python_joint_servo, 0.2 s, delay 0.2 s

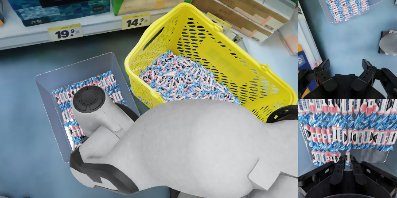R joints 36 14 14 -150 5 154 -20, 231 -1 28, -18 -7 -98, 36 -93 0, 12. L joints 1 -41 0 -154 1 112 45, 325 317 316, 0 2 -100, -100 0 0, 85. Camera 168 -22 830, 24 -17 -96, -4 -99 16
right.servo_j([0.628, 0.244, 0.248, -2.621, 0.081, 2.688, -0.351])
right.gripper.move(0.012)
left.servo_j([0.020, -0.724, -0.008, -2.689, 0.012, 1.962, 0.790])
left.gripper.move(0.085)

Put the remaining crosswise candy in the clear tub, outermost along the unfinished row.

right.servo_j([0.602, 0.158, 0.270, -2.625, 0.105, 2.607, -0.371])
right.gripper.move(0.013)
